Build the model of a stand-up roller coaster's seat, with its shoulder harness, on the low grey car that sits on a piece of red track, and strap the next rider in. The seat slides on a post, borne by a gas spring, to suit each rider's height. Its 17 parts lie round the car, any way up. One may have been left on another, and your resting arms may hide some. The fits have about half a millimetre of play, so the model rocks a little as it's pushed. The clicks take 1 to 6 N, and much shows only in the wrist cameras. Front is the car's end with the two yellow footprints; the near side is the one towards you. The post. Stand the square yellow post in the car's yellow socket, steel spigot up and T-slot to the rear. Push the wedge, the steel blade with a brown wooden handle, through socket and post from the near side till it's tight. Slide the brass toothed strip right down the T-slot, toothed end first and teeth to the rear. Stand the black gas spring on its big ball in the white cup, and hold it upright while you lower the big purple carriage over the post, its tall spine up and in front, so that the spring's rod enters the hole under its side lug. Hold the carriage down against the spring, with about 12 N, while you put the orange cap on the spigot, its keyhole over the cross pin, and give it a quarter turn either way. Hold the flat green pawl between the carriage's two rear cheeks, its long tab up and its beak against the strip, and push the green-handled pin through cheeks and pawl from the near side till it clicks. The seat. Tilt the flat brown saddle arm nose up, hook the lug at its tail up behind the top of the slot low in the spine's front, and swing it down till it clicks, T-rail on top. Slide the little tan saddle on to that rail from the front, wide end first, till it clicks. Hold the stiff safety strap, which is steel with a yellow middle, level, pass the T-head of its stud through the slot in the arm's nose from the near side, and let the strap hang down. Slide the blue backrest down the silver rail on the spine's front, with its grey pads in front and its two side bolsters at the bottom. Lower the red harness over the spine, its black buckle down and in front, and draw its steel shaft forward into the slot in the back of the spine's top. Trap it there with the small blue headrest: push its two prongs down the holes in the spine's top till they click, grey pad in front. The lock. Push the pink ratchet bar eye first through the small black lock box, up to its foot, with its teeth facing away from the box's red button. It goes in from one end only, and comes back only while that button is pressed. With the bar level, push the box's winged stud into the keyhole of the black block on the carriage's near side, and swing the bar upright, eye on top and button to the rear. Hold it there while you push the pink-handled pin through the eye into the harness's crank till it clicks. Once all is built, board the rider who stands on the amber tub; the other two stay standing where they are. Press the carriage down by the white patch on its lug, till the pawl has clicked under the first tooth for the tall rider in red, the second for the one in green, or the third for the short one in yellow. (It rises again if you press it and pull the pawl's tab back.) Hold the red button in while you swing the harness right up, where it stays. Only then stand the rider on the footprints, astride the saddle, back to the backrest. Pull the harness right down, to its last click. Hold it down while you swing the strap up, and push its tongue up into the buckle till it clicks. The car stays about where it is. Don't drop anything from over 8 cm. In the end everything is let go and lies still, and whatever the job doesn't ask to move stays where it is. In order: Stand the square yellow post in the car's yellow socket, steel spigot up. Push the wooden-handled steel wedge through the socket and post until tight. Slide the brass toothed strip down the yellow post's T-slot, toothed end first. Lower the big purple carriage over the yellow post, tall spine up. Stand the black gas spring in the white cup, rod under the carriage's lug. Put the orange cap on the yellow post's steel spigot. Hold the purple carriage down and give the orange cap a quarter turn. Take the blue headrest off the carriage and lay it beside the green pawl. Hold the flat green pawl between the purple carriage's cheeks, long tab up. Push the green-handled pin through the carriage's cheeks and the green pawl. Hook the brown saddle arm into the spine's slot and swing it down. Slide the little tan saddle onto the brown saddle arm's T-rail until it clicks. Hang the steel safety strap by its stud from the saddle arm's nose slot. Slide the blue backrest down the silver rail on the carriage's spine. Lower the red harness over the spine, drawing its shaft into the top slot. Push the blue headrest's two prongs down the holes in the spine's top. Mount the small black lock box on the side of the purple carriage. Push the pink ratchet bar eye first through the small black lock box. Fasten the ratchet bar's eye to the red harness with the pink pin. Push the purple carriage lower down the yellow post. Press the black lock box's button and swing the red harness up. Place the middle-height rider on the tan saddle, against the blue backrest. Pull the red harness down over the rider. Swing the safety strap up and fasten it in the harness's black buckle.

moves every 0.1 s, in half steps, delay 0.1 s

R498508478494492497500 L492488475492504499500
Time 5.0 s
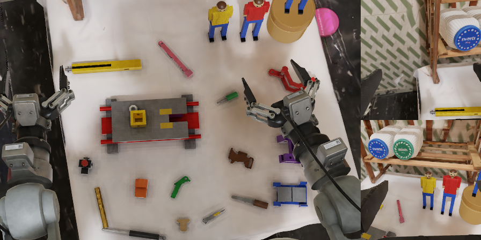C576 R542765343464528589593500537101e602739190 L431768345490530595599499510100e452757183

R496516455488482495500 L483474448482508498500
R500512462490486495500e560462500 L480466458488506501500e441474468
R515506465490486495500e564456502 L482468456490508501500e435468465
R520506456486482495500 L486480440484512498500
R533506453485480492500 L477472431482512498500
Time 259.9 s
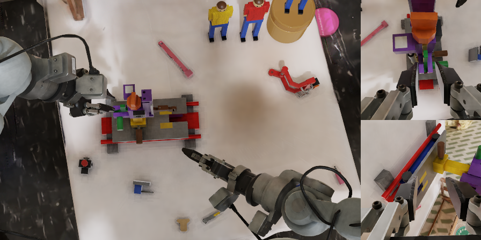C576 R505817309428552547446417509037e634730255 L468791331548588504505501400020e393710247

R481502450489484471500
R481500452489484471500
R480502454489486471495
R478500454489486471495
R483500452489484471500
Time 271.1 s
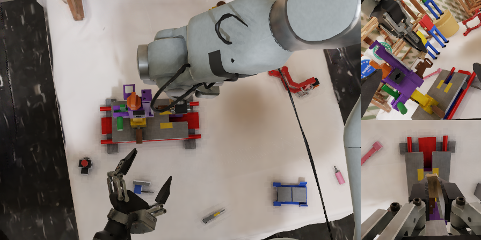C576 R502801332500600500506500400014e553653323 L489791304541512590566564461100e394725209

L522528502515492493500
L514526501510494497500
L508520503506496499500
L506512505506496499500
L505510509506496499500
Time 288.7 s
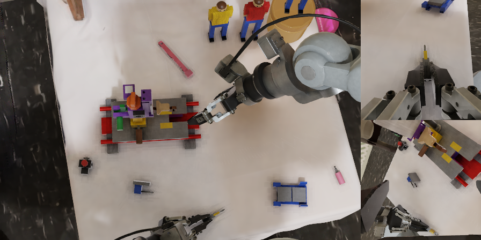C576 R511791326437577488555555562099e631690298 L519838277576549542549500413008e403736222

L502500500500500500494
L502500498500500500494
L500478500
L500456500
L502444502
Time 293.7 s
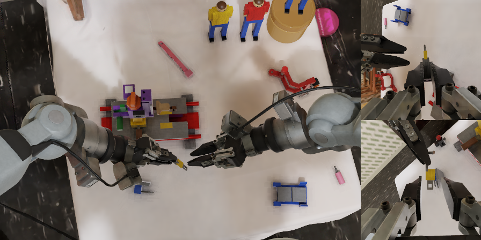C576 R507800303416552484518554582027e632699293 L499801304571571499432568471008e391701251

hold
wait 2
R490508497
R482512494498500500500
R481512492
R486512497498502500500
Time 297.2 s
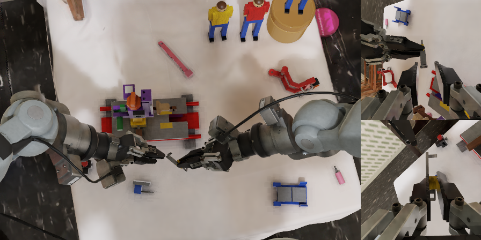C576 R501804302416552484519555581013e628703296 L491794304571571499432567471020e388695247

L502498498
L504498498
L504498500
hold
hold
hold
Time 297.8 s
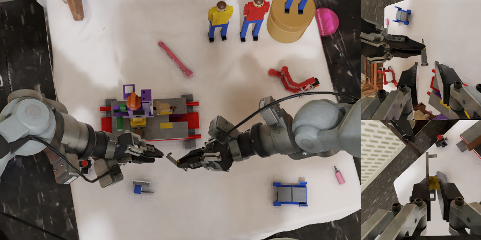C576 R501804302416552484519555581013e629702296 L491793304571571499432567471020e387693246

hold
R514498501505494492490 L500498496496488498506
R526494503512488483490 L501498494494476497506
R532490517516486477490 L500500484490468497511
R530490525518484476490 L504502478488466495508
R523496536520482476490 L504504478488466495512
R516498542520482476490 L504506480488464495508
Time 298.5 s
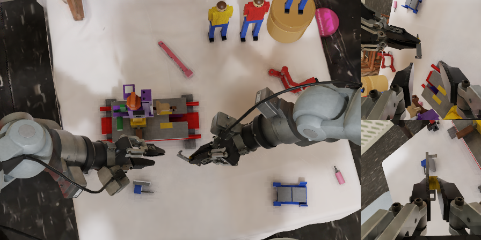C576 R508804306430570483517540590013e629696298 L491793303571569514446566449033e384693239

R509502547519484474490 L506508484490464495512
R505504547519482474490 L505512486490464495508
R499504548521482474490 L503512490488466495513
R497506550521484474490 L503512494488466495509
R491506547519482474490 L502512500489464493513
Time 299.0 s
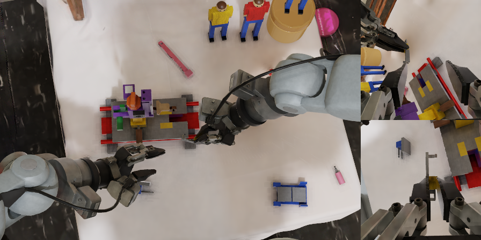C576 R510806316452587487510521597013e621692307 L491795303566568532469563429050e382695231

R491506547519482474490 L502510498489466491509
R487506549521482474490 L500510500487468485514
R487508547521484474490 L502510502486470481510
R484506539516486477490e417458550 L498514504484472480513
R487504533514488481490e417450544 L493516507484470480508
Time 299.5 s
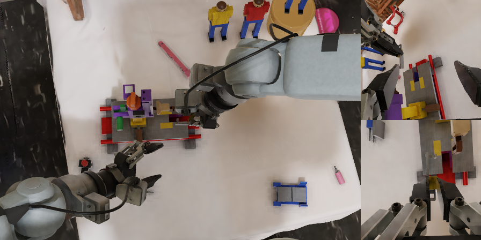C576 R506808326474596495498504600013e606688317 L493797304565563542500556417068e383699227

R498502524509492489490 L493514509486470481512
R505500511503498494490 L495514506486472481508
R508502503e481472508 L497512508484472480512
Re475464510 L497512508484470480509
R503498508 L499510508486472481512
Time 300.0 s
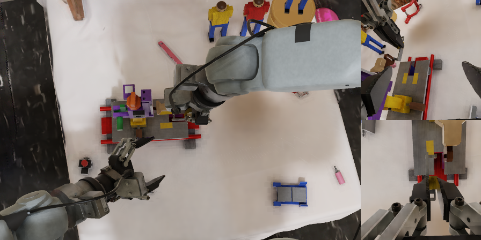C576 R505808328479598498495501600013e596680322 L492799307563558552532541415085e384703225

R503500506 L499512506486472479508
Re475466508 L499510510486474477512
Re467456511 L499512508486476475508
R505498507 L497512510486476475506
R504498502 L497512508486476475500
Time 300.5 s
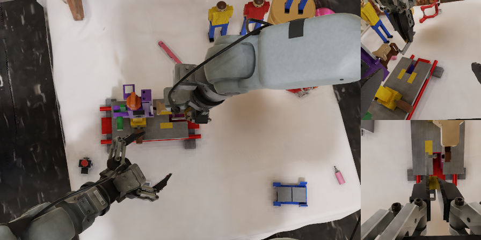C576 R506808329479598498495501600013e591675324 L492801309562551559559520422099e385708223

Re467460507 L497510510487476473500
Re457452510 L497510510487476473500
R504500504 L497512510486476475500
R504500504 L499510510486476475500
Re467468505 L499508510487478473500
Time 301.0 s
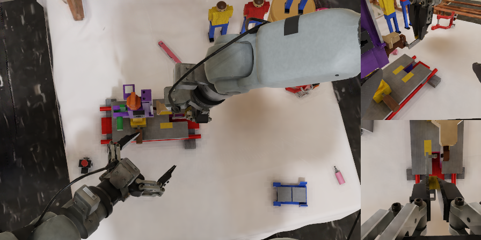C576 R506808329479598498495501600013e587670324 L492802312560544567576494436099e388714222

Re461462504 L497508512489478473500e514530485
R502498504 L497508512493482469500e516534483
L499508510497486466500
L495512510497488466500
Re468472503 L495512510497488466500
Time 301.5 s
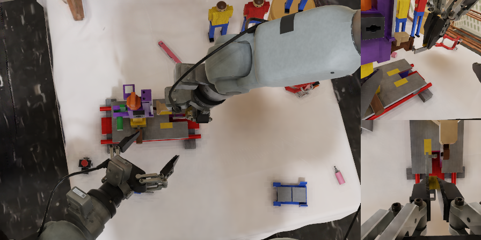C576 R506808329479598498495501600013e583666325 L492803315561530574579467448099e392722220

Re464470502 L495512512499488466500
R502500504 L495512512499488466500e535554471
L495512512499488466500e540558462
L491510513500484464500
L493510511497486466500
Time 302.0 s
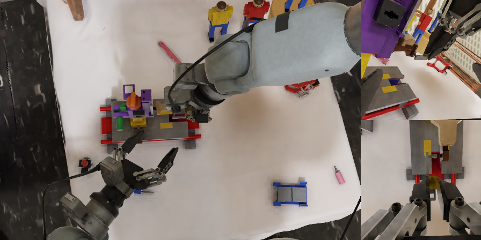C576 R506808329479598498495501600013e580663325 L493803318559509580568441456099e400733215

Re476480500 L495512510497488466500
Re476480500 L495508510499488470500e552552457
R502500504 L495510508500490476500e555548451
L490510503499492488500
L488510503
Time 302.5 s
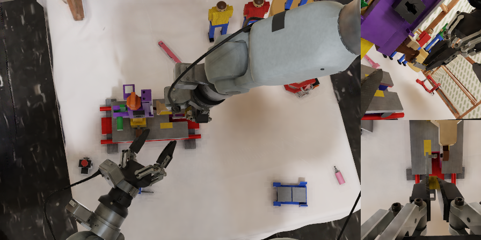C576 R506808329479598498495501600013e577662325 L493804320554497584555426462099e410743210

L494504501
L496502500
L496502498
L496502498
hold
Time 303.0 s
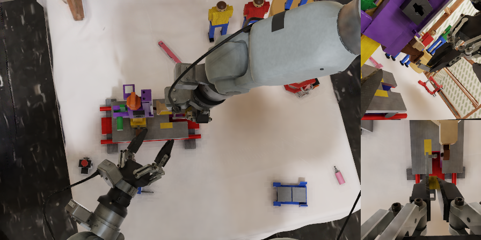C576 R506809329479598498495501600013e578661325 L492804321553497585556426462099e411744209

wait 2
R500500500501500506490
R500500500503500512490
R506502499501500510490
R504502496
R500502496
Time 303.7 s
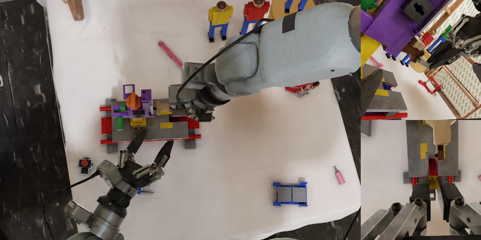C576 R506808331473596500495498600013e581662325 L492804321553497585556426462099e411743209

R500502496
R500502496
R500502496
R500502496
hold
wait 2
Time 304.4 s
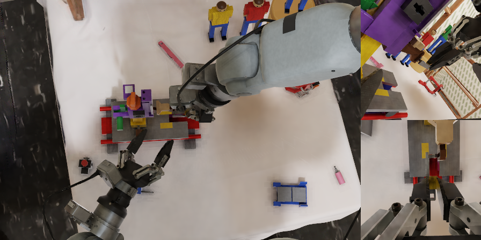C576 R506808330473596500495499600013e581662325 L492804321553497585556426462099e411743209

hold
R498500500500500502490
R498500502
R500500504
R497500506
R497500506
R498498504
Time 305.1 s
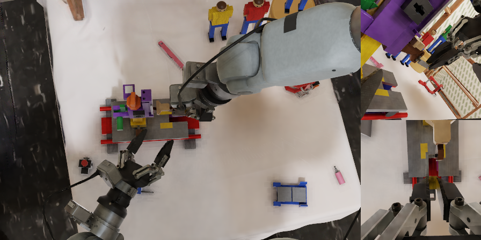C576 R506809331473596500495499600012e581662325 L492804321553497585556426462099e411743209

hold
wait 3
R498500502502496500490
R500500500502494500490
R500500500
R500498502
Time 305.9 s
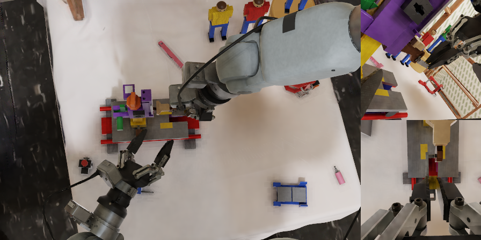C576 R505808331472596499493499600012e581662325 L492804321553497585556426462099e411743209

hold
R498498504
R498500504
R499500506
R500500504
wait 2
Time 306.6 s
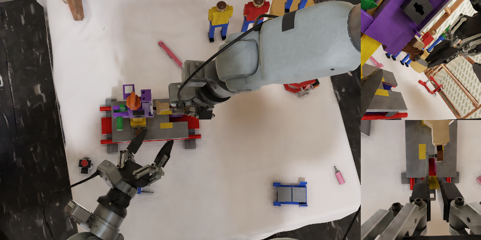C576 R505808332473596499493498600012e580662325 L492804321553497585556426462099e411743209

hold
R499498506500496500490
R499498512500494500490
R499498514
R499498512
R499498510
R499498508
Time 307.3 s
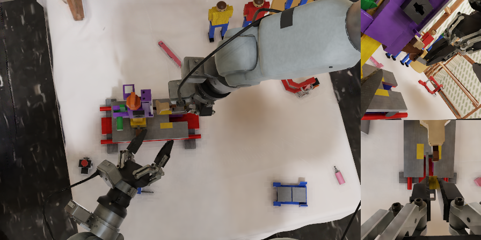C576 R505808333473596498490499599012e579662325 L492804321553497585556426462099e411743209

R499500506
hold
hold
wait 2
R500502500501500508490
R498506500498500518490
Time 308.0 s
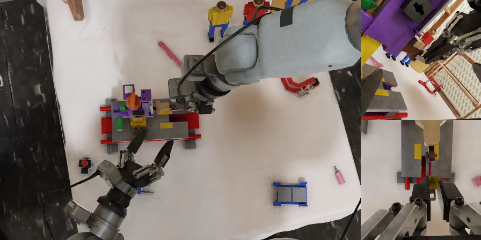C576 R505808334471596499489498599013e581663325 L492804321553497585556426462099e411743209

R500510498496500524490
R502510500496500524490
R500510498498500524490
R500510500498500524490
R500512498496502524490
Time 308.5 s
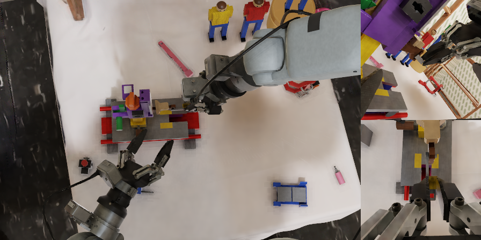C576 R504810334451587496489498599013e591669323 L492804321553497585556426462099e411743209

R500512500496502524490
R498510500496500524490e539548488
R498510500498500524490e537550488
R498510502498502524490
R498510500496502524490
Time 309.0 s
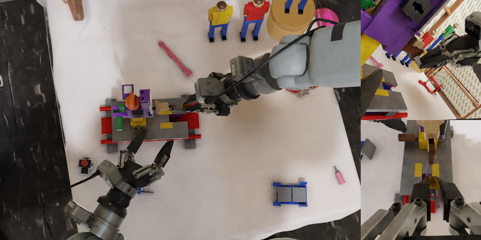C576 R504812334433574494489498599013e599680321 L492804321553497585556426462099e411743209

R498510502496500524490
R498510502498500524490
R498510502498502524490
R496510500496502524490
R496510500496502524490e523570474
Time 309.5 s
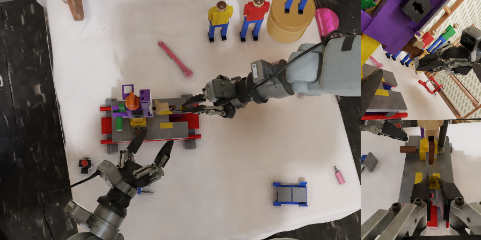C576 R503813334418557492489499599013e602692318 L492804321553497585556426462099e411743209

R496510502498500524490e525574468
R494508503498502524490
R495508506498502524490
R496508502496502524490e503576466
R496510500496500522490e517594445
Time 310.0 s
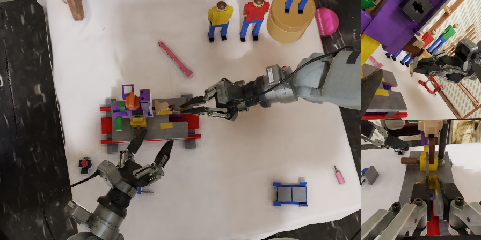C576 R501814333408538489488499599012e604709311 L492804321553497585556426462099e411743209

R494506503496502522490
R493506505498504522490
R495506506499504514490e505564450
R497504506497504506490
hold
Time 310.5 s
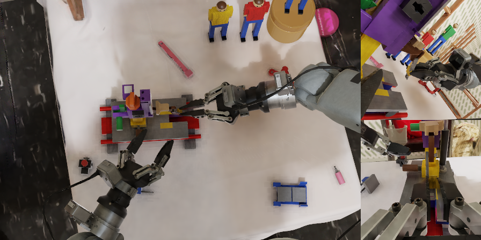C576 R501815333404524489489499599012e606726300 L492804321553497585556426462099e411743209

hold
hold
hold
R498500500500500500528
R498500500500500500528
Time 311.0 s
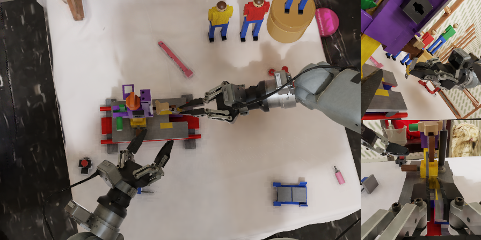C576 R501815333404525489489499599015e606726300 L492804321553497585556426462099e411743209

R500500500500500500522
R504500500500502498507
hold
hold
hold
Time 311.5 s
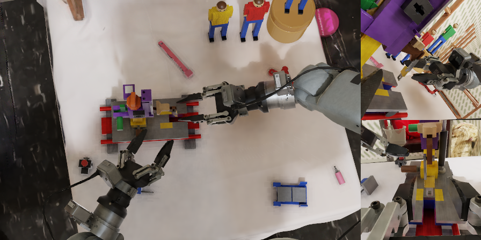C576 R500815333404525490490499599038e607726299 L492804321553497585556426462099e411743209

hold
R516496504
R528494505
R532492505
R520492504e519514474
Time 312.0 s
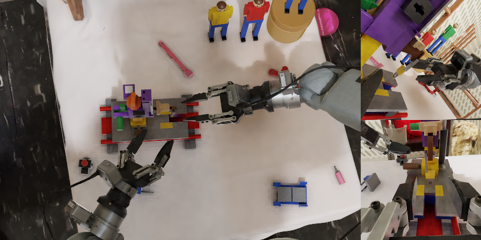C576 R505815333404526490489499599038e609726298 L492804321553497585556426462099e411743209

R514492503e517520470
R511492507
R514496503
R514496503
R516496502e510512479
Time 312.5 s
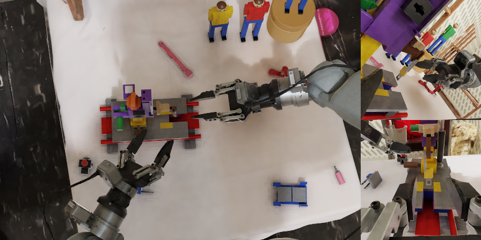C576 R508813334404525490489499599038e612727295 L492804321553497585556426462099e411743209

R516496502e513516475
R510496503
R502498502
hold
hold
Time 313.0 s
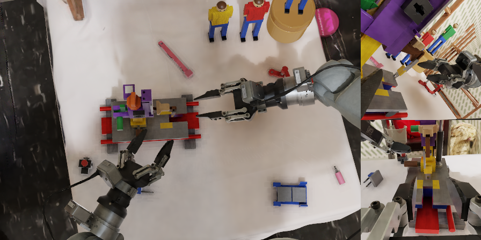C576 R510813334404525490489499599038e614728292 L492804321553497585556426462099e411743209

hold
hold
hold
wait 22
R509524515495500489506
R517548532490500479506
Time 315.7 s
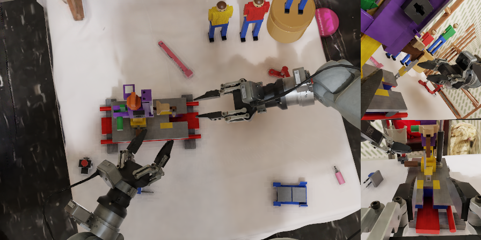C576 R511815335404528490490501599040e614728293 L492804321553497585556426462099e411743209

R531556531489500473511
R542556522487502469508
R539544510490500475505e504500496
R543520488496500478508e538482484
R549506471496504476507
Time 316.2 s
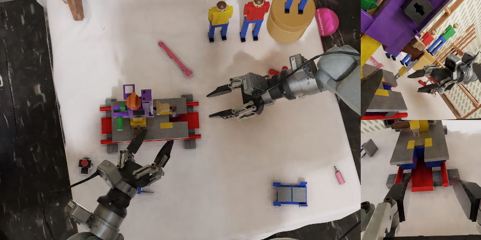C576 R519826339413547487492512599051e613726294 L492804321553497585556426462099e411743209

R546500458496502478505
R533490449496498478508
R534484445497498474507
R533480451498500478505
R529480447500500478508
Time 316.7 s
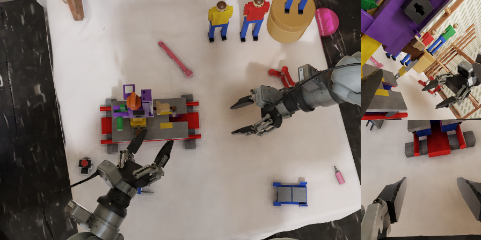C576 R533827329427568488499516599063e629713288 L492804321553497585556426462099e411743209

R534480439501498474507
R530478445500498478505
R527478446502498478500
R534482443503498474500
R531482447502498478500e529470469
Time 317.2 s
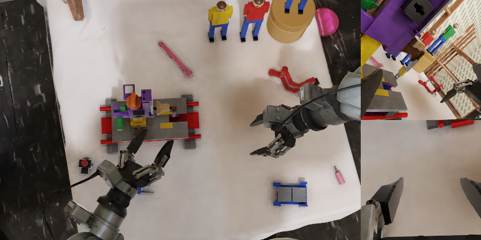C576 R544824316446584489503515599070e639702282 L492804321553497585556426462099e411743209

R529484447504498478500e525474470
R536486445505500474500
R531486447502500478500
R534492445502496478500
R546498444505496472500
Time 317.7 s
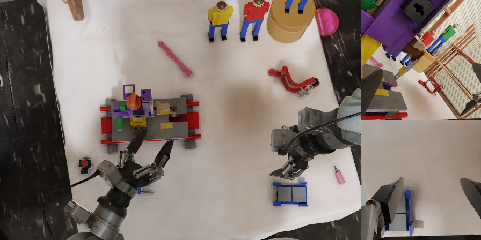C576 R555822305466594493506509599070e644695276 L492804321553497585556426462099e411743209

R537496447504496476500
R535502451504494480500
R538508460504496480500
R536510461502498482500
R527506469501496486500
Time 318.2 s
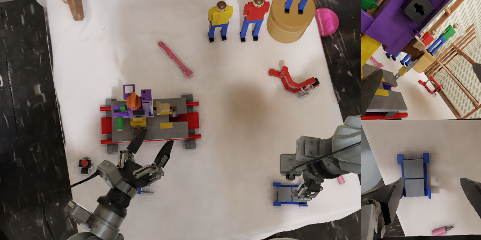C576 R566823295486599497504503600070e645692275 L492804321553497585556426462099e411743209

R516504479501498492500
R513506489503498492500
R515508491503498490500e476468558
R515506489501498490500e474470558
R515504495501496492500
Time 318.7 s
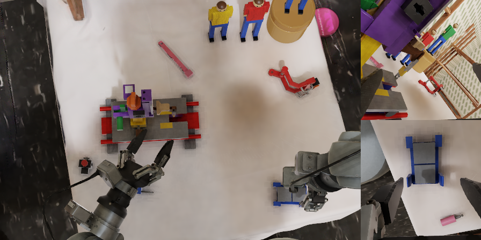C576 R570825291494600499503502600070e643688281 L492804321553497585556426462099e411743209

R515504495501498494500
R513506493501500494500
R513506493501498494500
R509504493
R504502496
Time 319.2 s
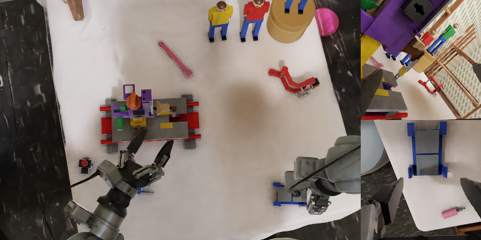C576 R573826290499600499502501600070e639685288 L492804321553497585556426462099e411743209

Re493494513
Re493494513
hold
hold
hold
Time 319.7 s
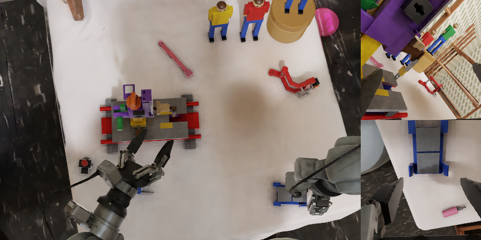C576 R573826290499600499502501600070e638684290 L492804321553497585556426462099e411743209

hold
hold
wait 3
R498520498502500498500
R494542495502502496500
R497544492
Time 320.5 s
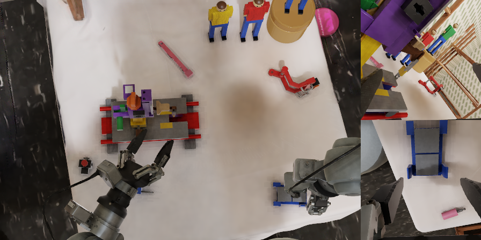C576 R572830289500600500503500600070e636685292 L492804321553497585556426462099e411743209

R500538496e468514537
R504528500e468504535
R506520501
R506510503500498498460
R502504500500500500460
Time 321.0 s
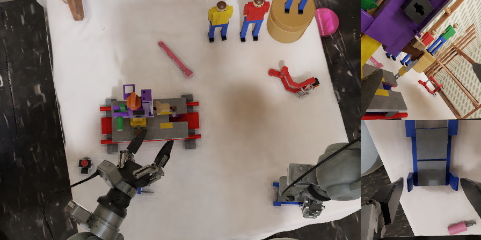C576 R572836290500600501502499600061e631689298 L492804321553497585556426462099e411743209

R502502498498500500460
R502500498498500500460
R502500498500500498460
R502500496500500498460
R502480496
